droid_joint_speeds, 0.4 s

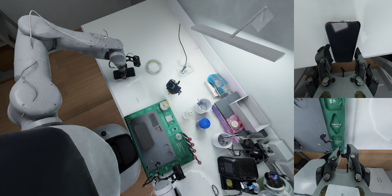R joints 28 -53 -68 -129 74 36 -8, 217 -206 51, 0 5 -100, -6 -100 -5, 19. L joints 36 -10 -11 -96 9 2 -57, 302 459 49, 0 0 -100, -25 -97 0, 69. Camera 251 9 911, 13 25 -96, 89 -45 0

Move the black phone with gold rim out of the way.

[0.00, 0.00, 0.00, 0.00, 0.00, 0.00, 0.00, 0.84, 0.04, 0.12, 0.02, 0.25, -0.08, -0.26, 0.11, 0.76]
